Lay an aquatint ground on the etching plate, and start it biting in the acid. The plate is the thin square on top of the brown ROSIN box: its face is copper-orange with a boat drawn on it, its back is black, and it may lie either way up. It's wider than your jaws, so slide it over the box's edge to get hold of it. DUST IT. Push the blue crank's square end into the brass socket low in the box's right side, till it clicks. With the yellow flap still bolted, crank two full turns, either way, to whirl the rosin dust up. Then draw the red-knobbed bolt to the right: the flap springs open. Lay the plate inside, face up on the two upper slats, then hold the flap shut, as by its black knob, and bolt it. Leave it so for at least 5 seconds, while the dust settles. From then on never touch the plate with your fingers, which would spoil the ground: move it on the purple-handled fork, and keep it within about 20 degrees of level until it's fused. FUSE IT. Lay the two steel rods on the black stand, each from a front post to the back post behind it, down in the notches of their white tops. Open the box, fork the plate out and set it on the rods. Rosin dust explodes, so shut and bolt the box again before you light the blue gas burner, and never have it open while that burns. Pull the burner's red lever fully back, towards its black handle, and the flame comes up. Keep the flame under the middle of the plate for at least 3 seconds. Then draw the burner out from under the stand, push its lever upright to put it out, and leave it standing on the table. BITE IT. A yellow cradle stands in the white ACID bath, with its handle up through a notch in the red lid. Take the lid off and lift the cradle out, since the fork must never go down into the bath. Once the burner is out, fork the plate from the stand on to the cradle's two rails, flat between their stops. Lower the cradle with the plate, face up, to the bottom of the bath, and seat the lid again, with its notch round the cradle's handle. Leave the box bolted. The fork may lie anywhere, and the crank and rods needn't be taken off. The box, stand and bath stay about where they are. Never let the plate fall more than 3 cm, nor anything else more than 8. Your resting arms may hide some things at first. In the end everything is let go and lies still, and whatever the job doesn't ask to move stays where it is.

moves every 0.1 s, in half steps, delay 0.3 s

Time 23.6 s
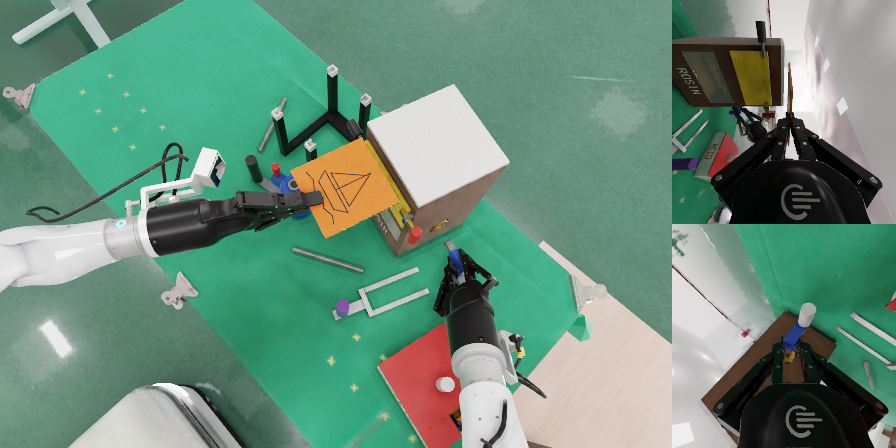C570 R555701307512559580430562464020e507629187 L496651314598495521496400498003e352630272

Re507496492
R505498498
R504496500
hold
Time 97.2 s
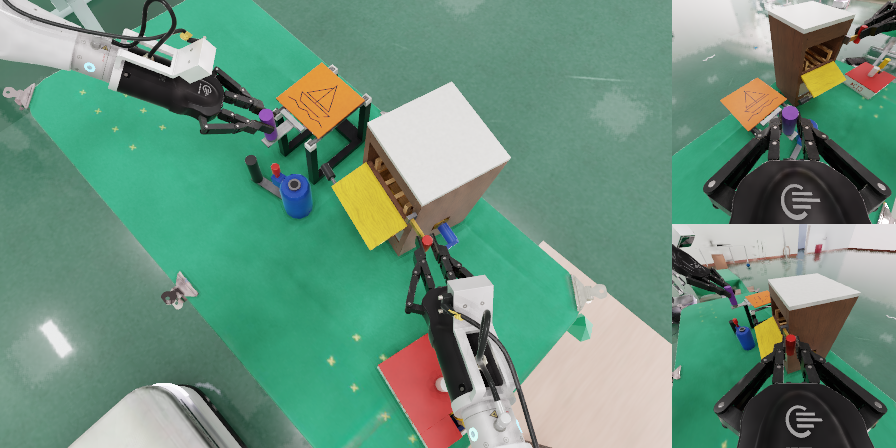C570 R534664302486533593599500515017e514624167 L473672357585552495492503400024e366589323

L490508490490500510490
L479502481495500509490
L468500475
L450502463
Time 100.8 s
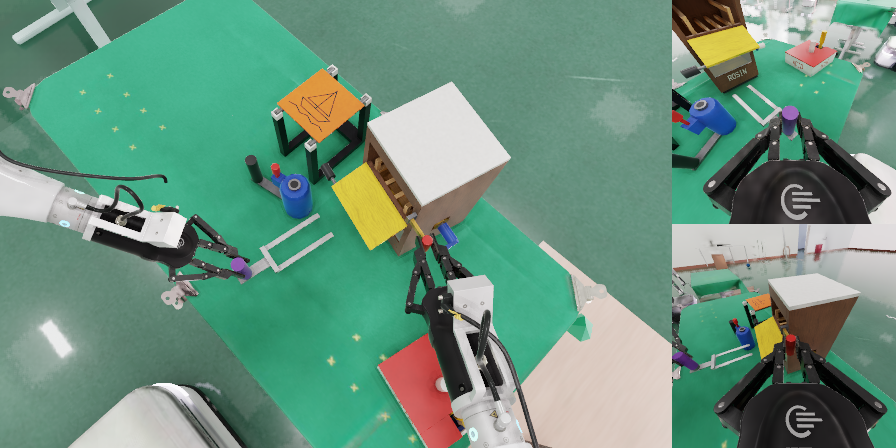C570 R534664302486533593599500515017e514624167 L461697299584551481477502403024e347596309

L500532488
L499530490
L496528491
L499522490
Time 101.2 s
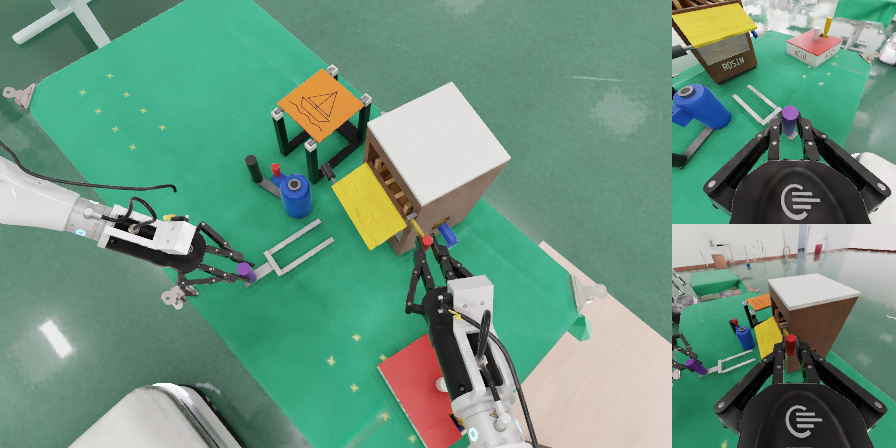C570 R534664302486533593599500515017e514624167 L461706299584551481477502403024e350604307

L499518490
L499512490
L498512492
L497516494
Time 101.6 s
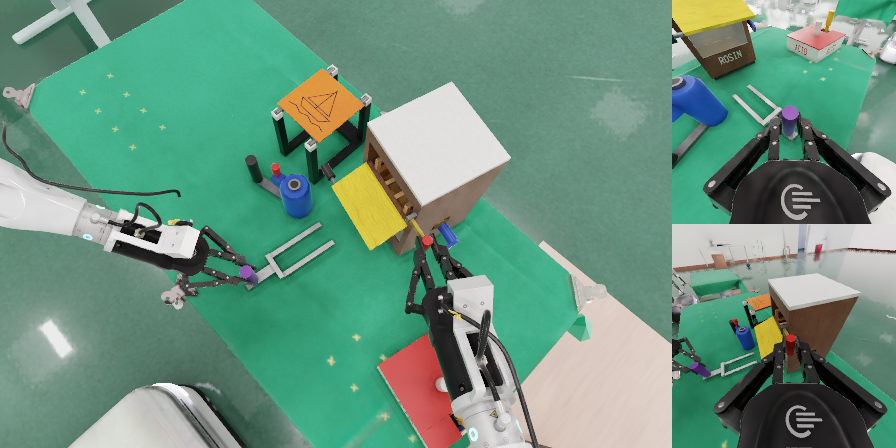C570 R534664302486533593599500515017e514624167 L461711298584551481477502403024e352608306

L498516492
L499508493502502501527
L497506494502502501527
L494506494502502501523
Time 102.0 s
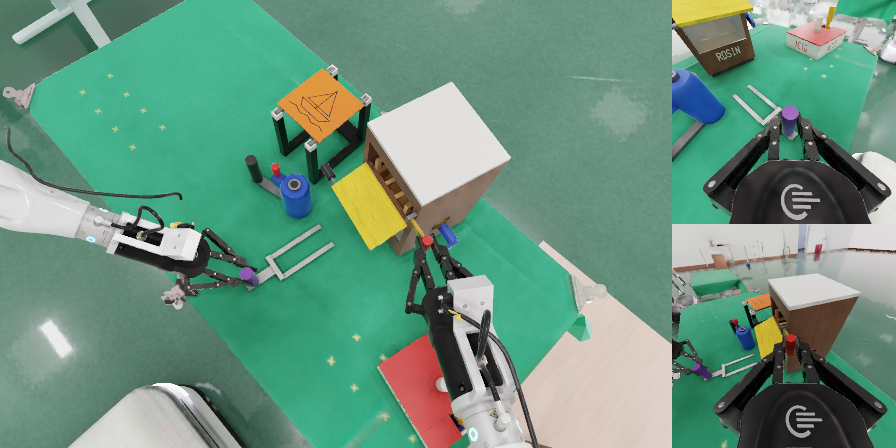C570 R534664302486533593599500515017e514624167 L461713298584551481477502403024e353609305

L493506496502502501506
L496504495
L496504495
L496504495
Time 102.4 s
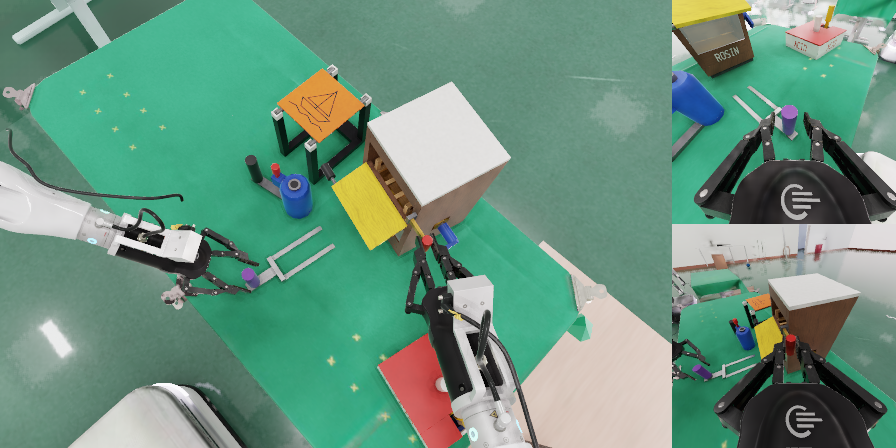C570 R534664302486533593599500515017e514624167 L461713298584551481476503403049e353610305

L497502498
hold
hold
hold
hold
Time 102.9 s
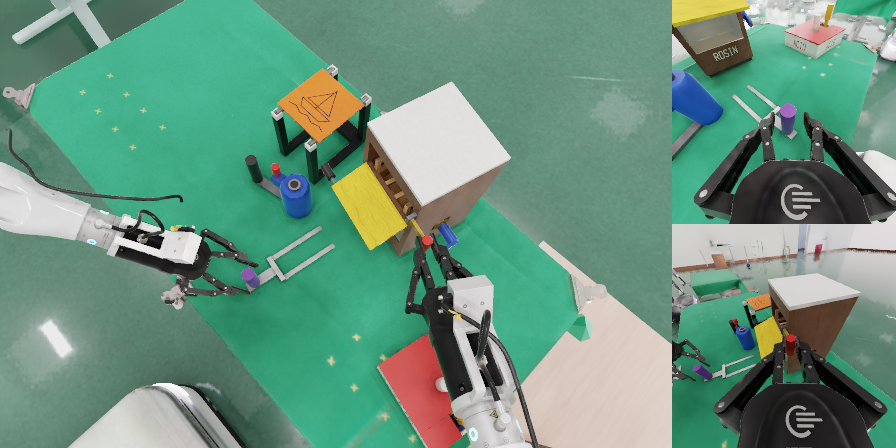C570 R534664302486533593599500515017e514624167 L461713297584551481476503403049e353609305

L476484505
L452468512
L449460517509504505487
L462456518517510510487
L495458529525516512490
L518466542529520514500
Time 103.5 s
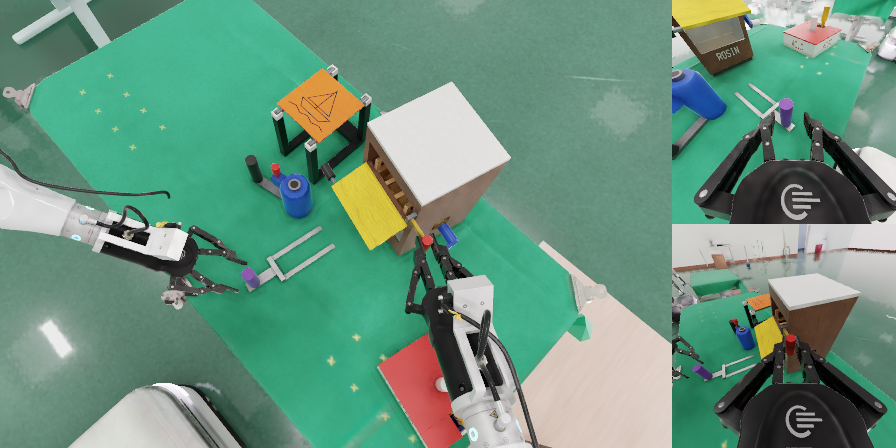C570 R534664302486533593599500515017e514624167 L453709299583553480474505404046e350603307

L539466549528522511500
L544470552526524508500
L541476546520520505500
L543478542519518506500
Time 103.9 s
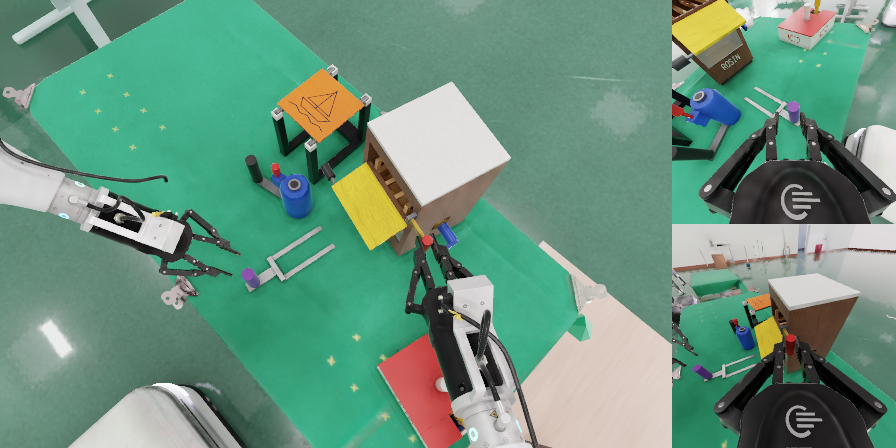C570 R534664302486533593599500515017e514624167 L456701305575563480461517409036e349590314

L544478543520518509500
L550472546521520507500
L549474544523520508500
L548476545524518511500
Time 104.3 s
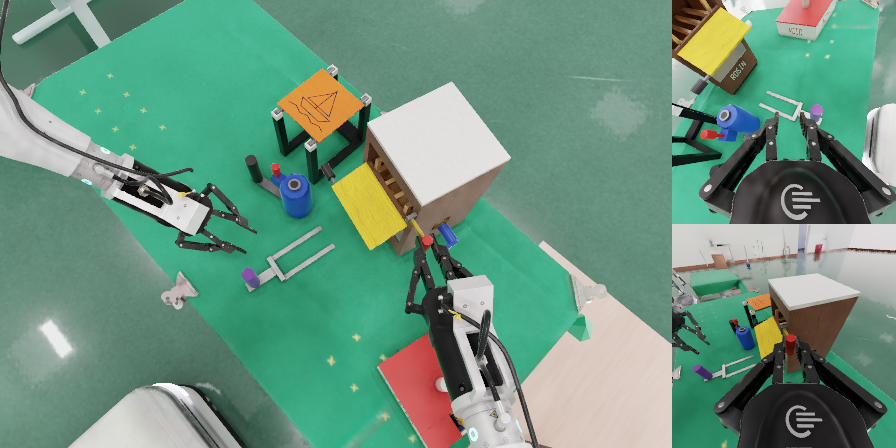C570 R534664302486533593599500515017e514624167 L464697315568570480449526418036e358583321

L545476539522516510500
L546476540523516508500
L547476543525516509500e562470517
L543476538523514508500e555476513
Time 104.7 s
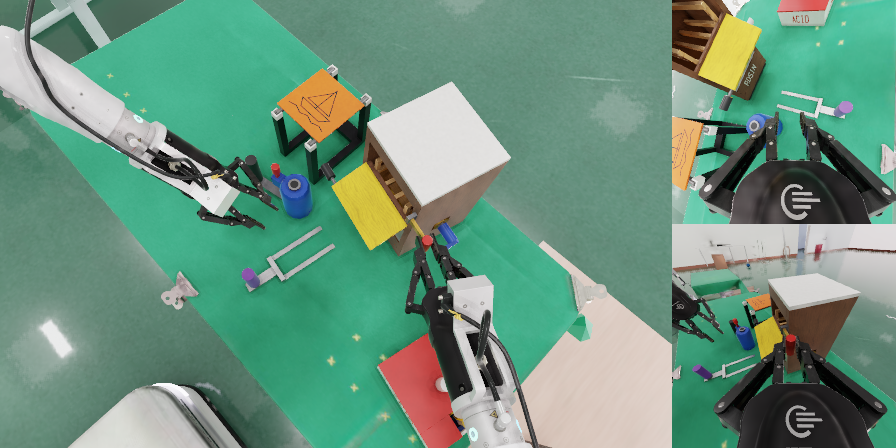C570 R534664302486533593599500515017e514624167 L473692324561578484439533428036e369576326

L542478540525514509500
L540480539525514509500
L542478535524514507500
L522488522511508504500
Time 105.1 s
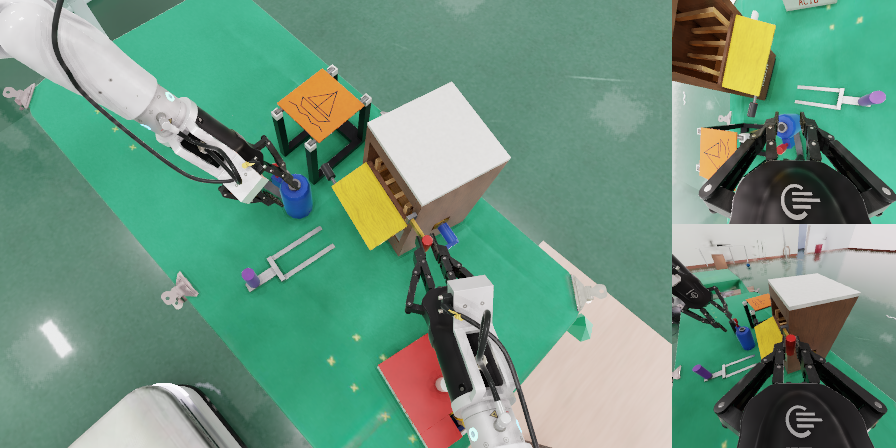C570 R534664302486533593599500515017e514624167 L480688333554584492431539439036e381570329

L518492517509508505500
L518492517509506505500
L525486516510506503500
L516490516507504504500
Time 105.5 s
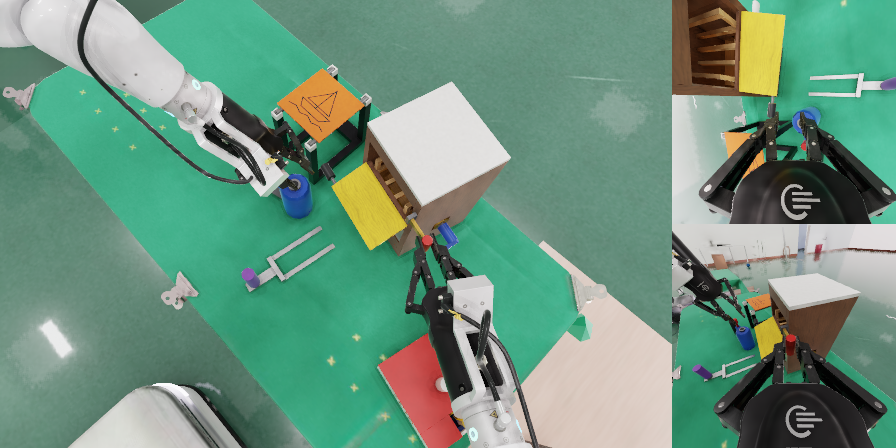C570 R534664302486533593599500515017e514624167 L486685339550587498425542448036e390565330

L511494513507506504500
L510494510505504503500
L511494509503504502500
L512494511505504503500
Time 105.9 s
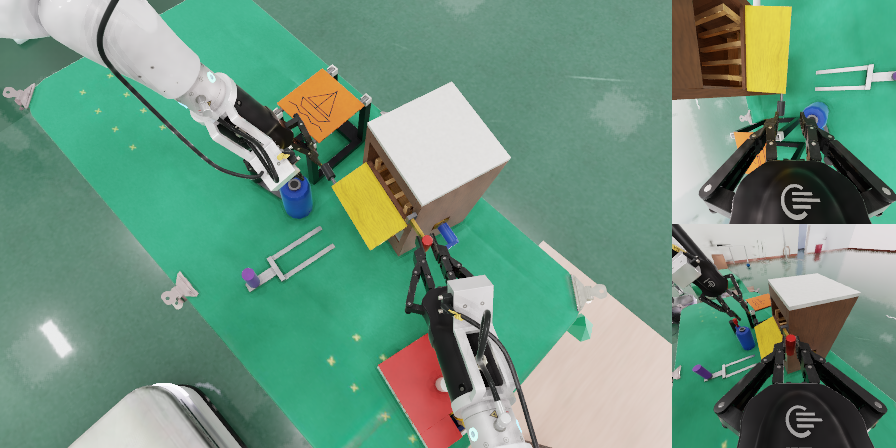C570 R534664302486533593599500515017e514624167 L490683342548588501422543454036e395563330

L514494508
L510494506503502502500
L503498502
hold
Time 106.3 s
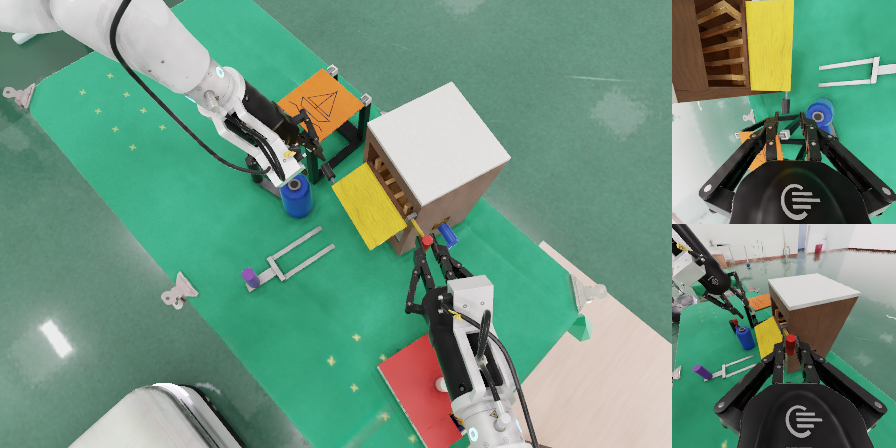C570 R534664302486533593599500515017e514624167 L492682344547588503421543457036e398562330

hold
hold
hold
hold
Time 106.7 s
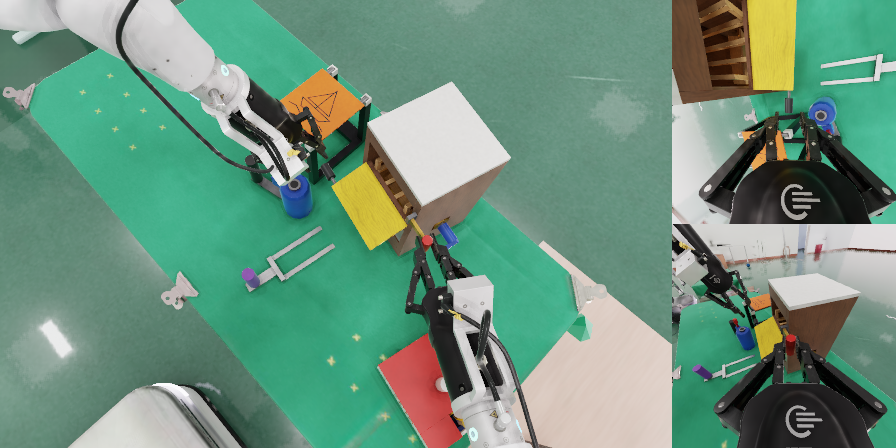C570 R534664302486533593599500515017e514624167 L492682344546589503420543457036e400562329

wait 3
L511520501
L520542502
L522548498
L522540498
L518530501
L513524501
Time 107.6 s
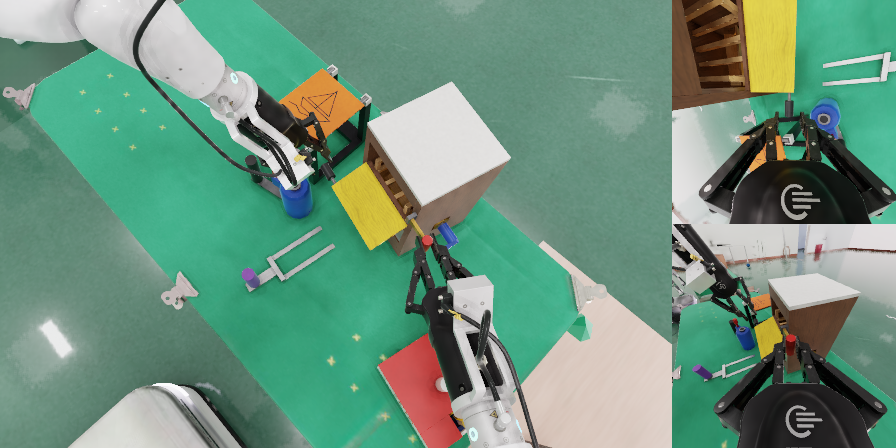C570 R534664302486533593599500515017e514624167 L495688344546589503420543458036e403566329

L507512499498500499464
L505504498498500499464
L500502500500500500476
L499502502500500500484
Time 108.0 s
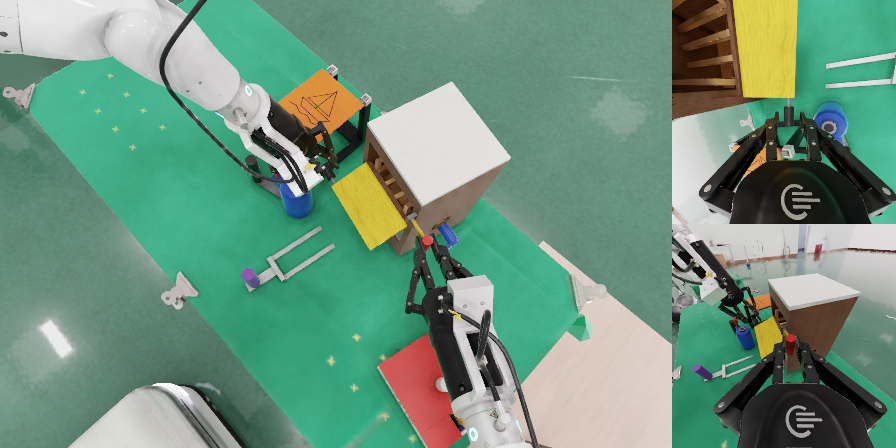C570 R534664302486533593599500515017e514624167 L498692345546589503420543459024e406570328

L499500502500500500484
L499502502500500500484
L496490500
L490478497
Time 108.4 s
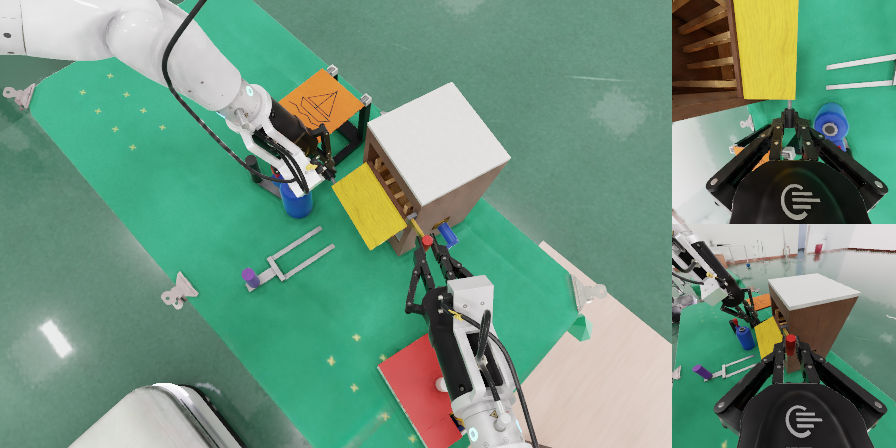C570 R534664302486533593599500515017e514624167 L498692344546589503420543458017e406570328

L489460496
L490450497
L499440502
L508436507
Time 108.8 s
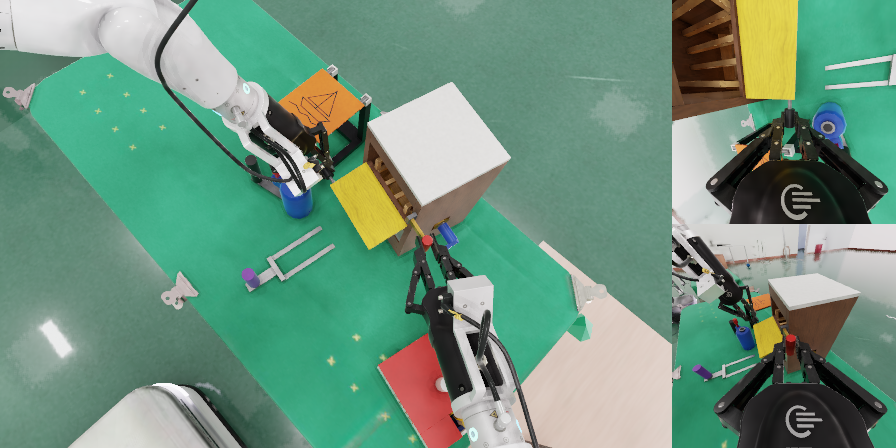C570 R534664302486533593599500515017e514624167 L496689344546589503420543458017e405567329

L521436512
L528440516
L535450520
L538458522
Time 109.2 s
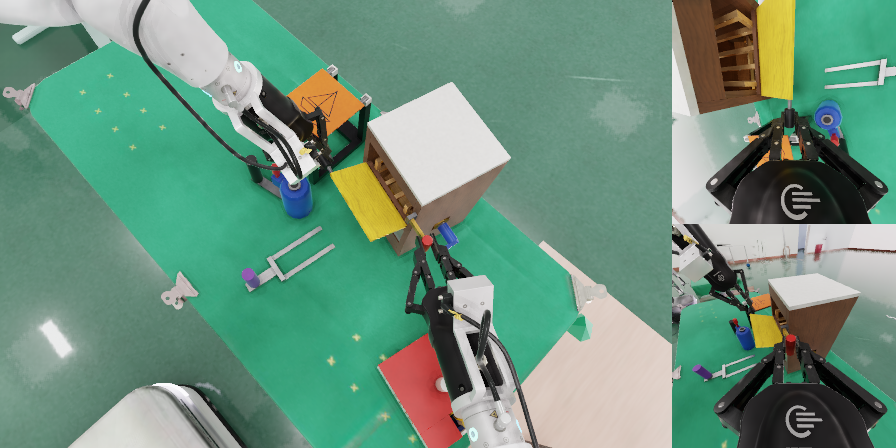C570 R534664302486533593599500515017e514624167 L497677344546589502420542458017e404560328

L535474520
L528484516
L516494509
L507498504
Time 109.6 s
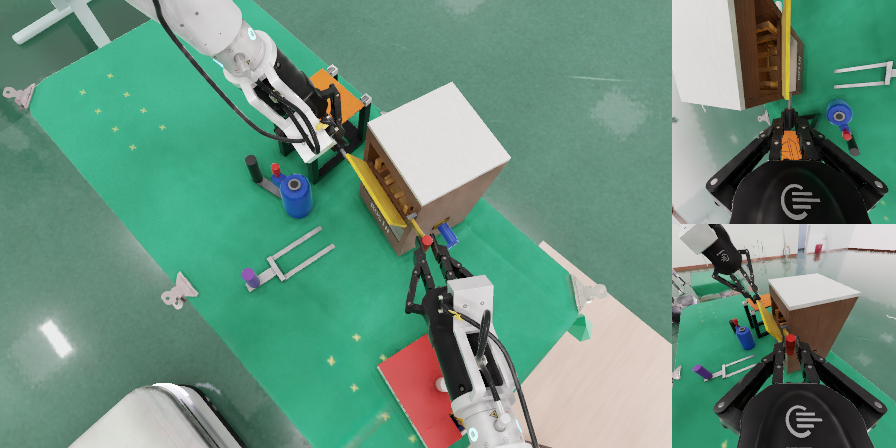C570 R534664302486533593599500515017e514624167 L504668348546588503420543459017e409558327

L507500504
L509498505
L509498505
L509500505
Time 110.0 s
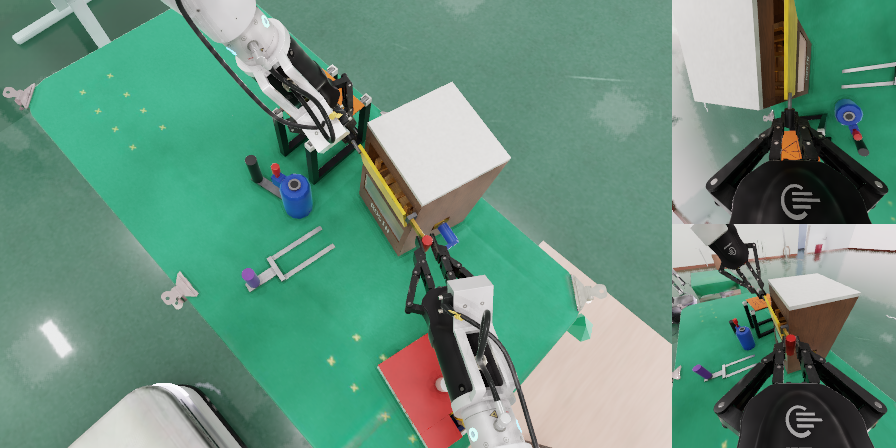C570 R534664302486533593599500515017e514624167 L507667350546589503420543458017e413558326

L509500505
L505500503
L503500502
hold
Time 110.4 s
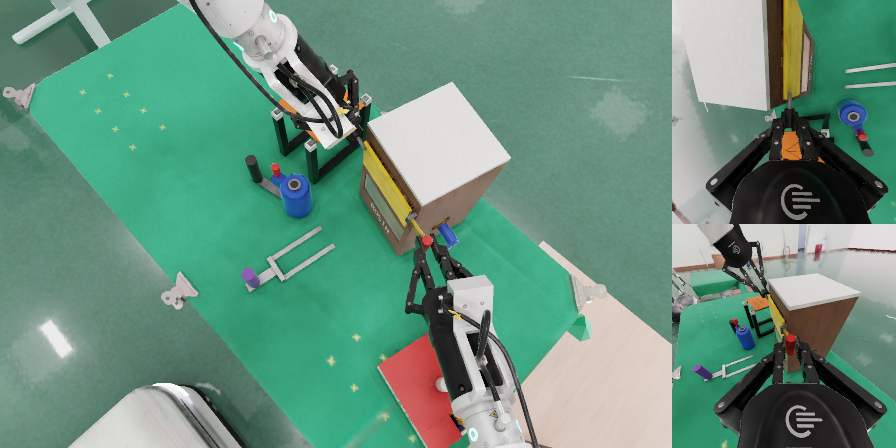C570 R534664302486533593599500515017e514624167 L509667351546589503420543458017e415559325

hold
hold
hold
hold
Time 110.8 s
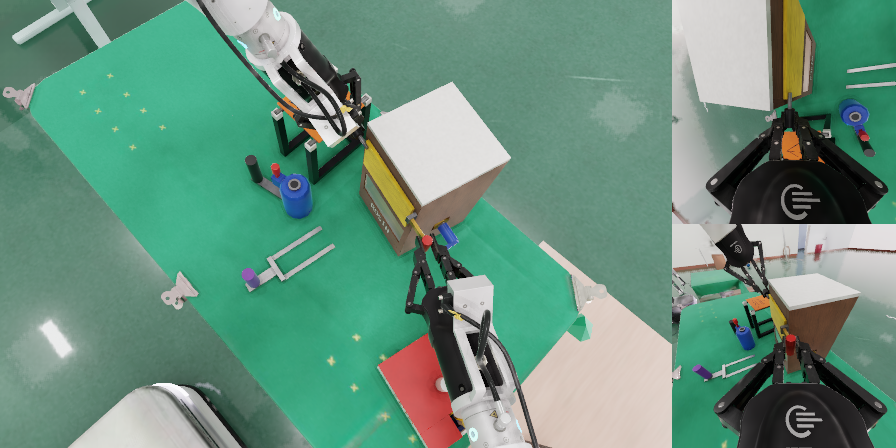C570 R534664302486533593599500515017e514624167 L510667351546589503420543458017e416559325

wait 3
R501500503
R498500508
R496500511
R494500515
R494500515
R494500515
R494500515
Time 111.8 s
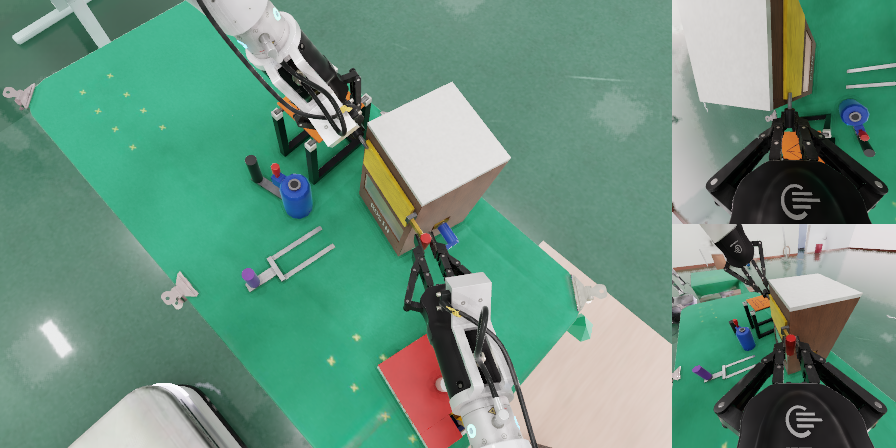C570 R533664304486533593599500515017e514624167 L510667351546589503420543458017e416559325

R494500515
R497500510
R500500504
hold
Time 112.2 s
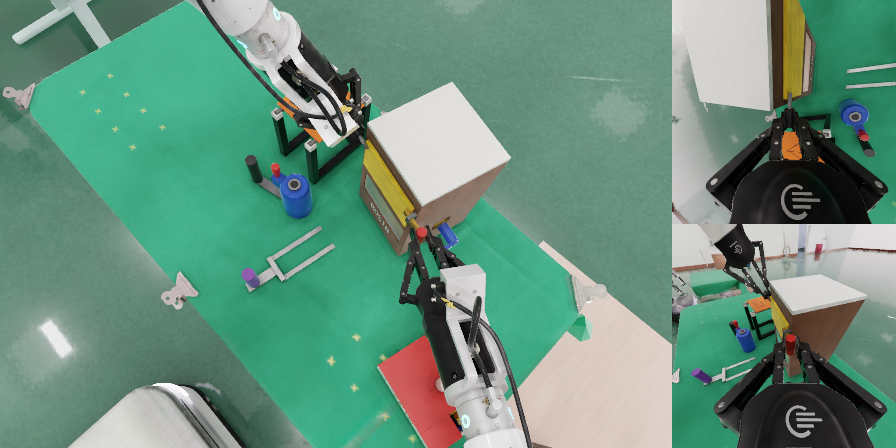C570 R532664306486533593599500515017e514624168 L510667351546589503420543458017e416559325

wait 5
R501500503500500500519 L500502500500500500520
R501500503500500500519 L500500500500500500520
R499500502500500500516 L500500500500500500517
R496500500500500500505 L500498500500500500505
L487474499
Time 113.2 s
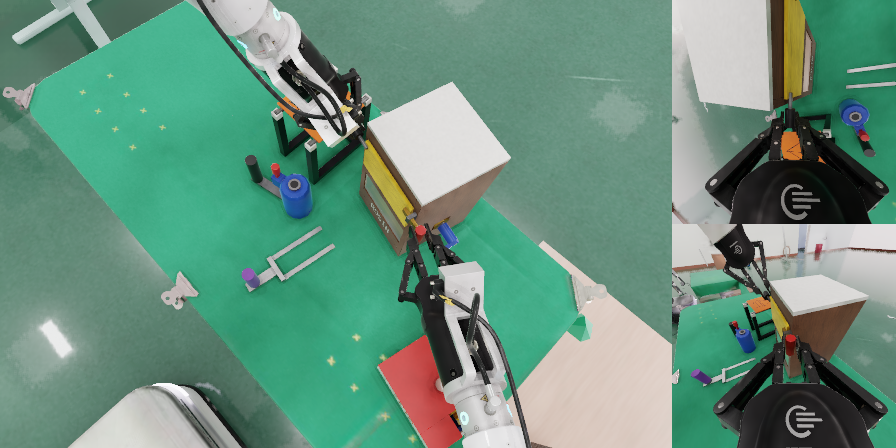C570 R532664307486533593599500515031e514624169 L510667351546589503420543458031e416559325

L474448497
L454444504498492503500
L440456505493486508500
L454476504496490507500
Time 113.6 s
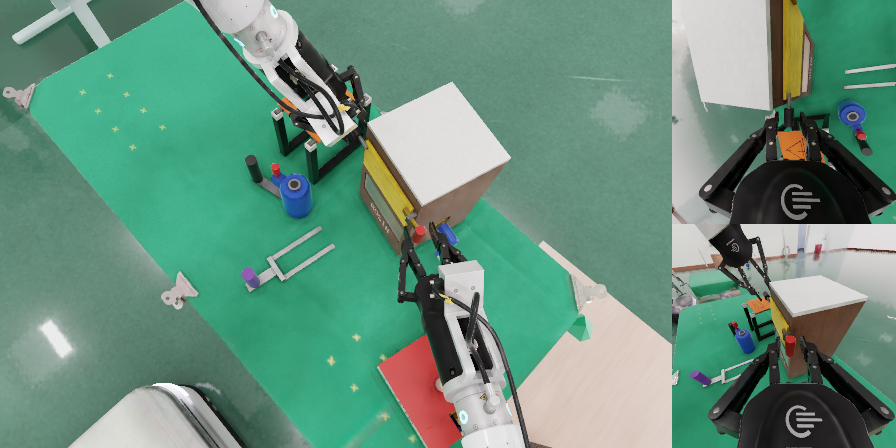C570 R532664307486533593599500515035e513624169 L508662350546589502420543458036e414556325

L455504502493488508464
L443528500491482511464
L435534505490480513476
L441536503491484511500
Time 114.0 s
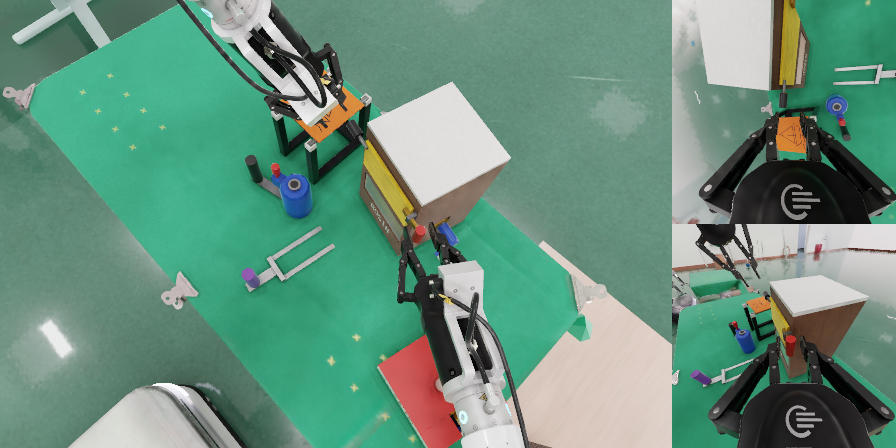C570 R532664307486533593599500515035e513624169 L498657351542591503422538450024e409551326

L441542503491480511500
L436548503491480511500
L439548502491482511500
L439548502491482511500
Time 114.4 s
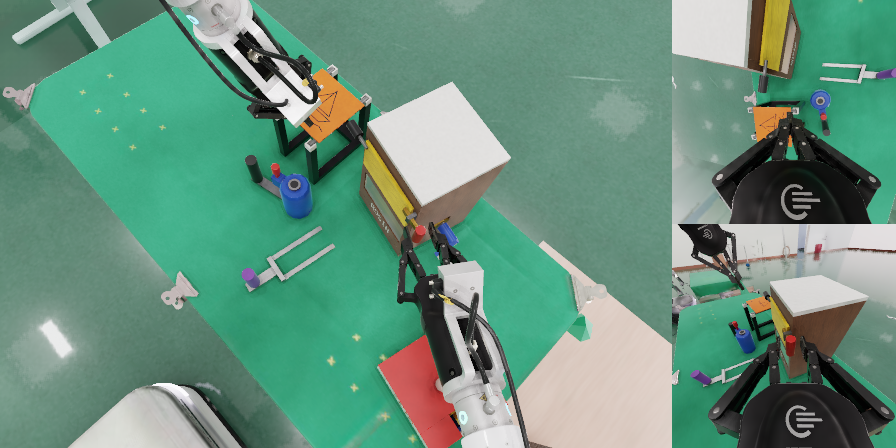C570 R532664307486533593599500515035e513624169 L486664352534594503428528436000e407552327

L444544501491482511500
L462530502493488508500
L469524501494492506500
L471522498494492506500
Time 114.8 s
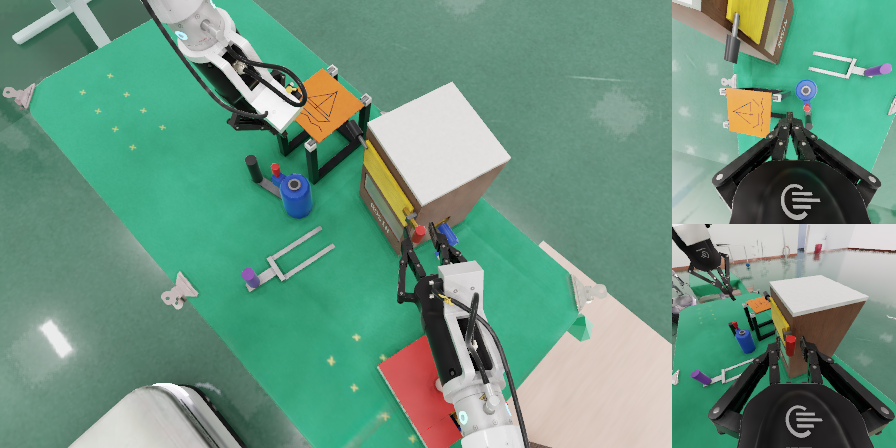C570 R532664307486533593599500515035e513624169 L475673353526596501435519426000e406554327

L471522498494490506500
L478518499497492505500
L480514498498494503500
L483512497498496503500e494512503
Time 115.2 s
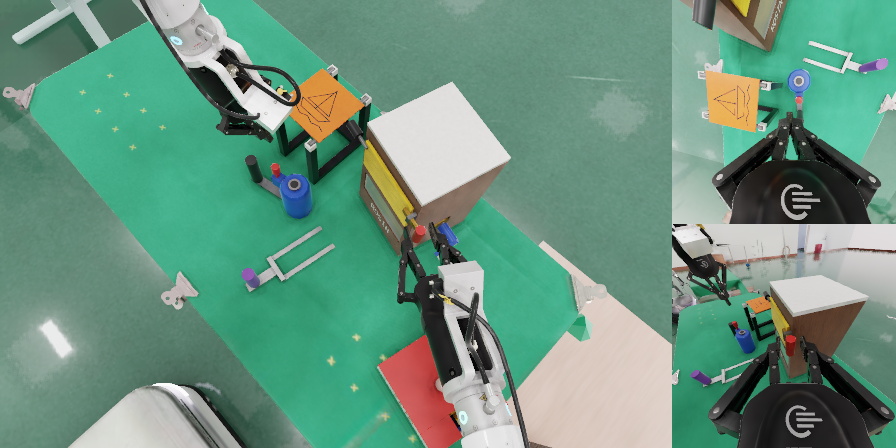C570 R532664307486533593599500515035e513624169 L469678353523597499439514422000e406557328

L485512498496496502500
L487512499
L486510501499496502500
L487508499499494502500
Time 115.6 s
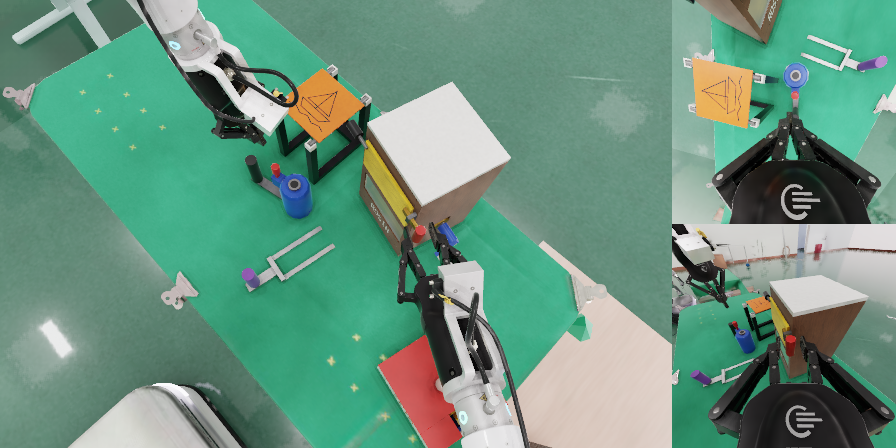C570 R532664307486533593599500515035e513624169 L466680353521598499441511420000e406559328

L491506500
L496502500
hold
hold
